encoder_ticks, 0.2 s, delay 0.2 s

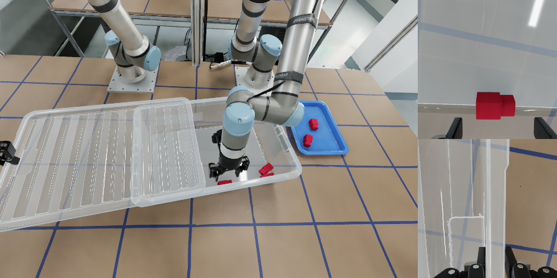R joints 62 -70 87 -108 -89 -38, 614 -553 205, 0 0 -100, 18 -98 0, 23. L joints -102 -119 -99 -41 95 156, 627 125 83, 20 4 -98, -21 98 -1, 79. Camera 816 15 707, -49 6 -87, 2 100 6
2748,1254,3035,820,1034,1612,23,891,698,923,1578,3124,3821,79

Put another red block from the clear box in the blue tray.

2748,1254,3035,820,1034,1612,0,897,639,921,1641,3121,3838,79
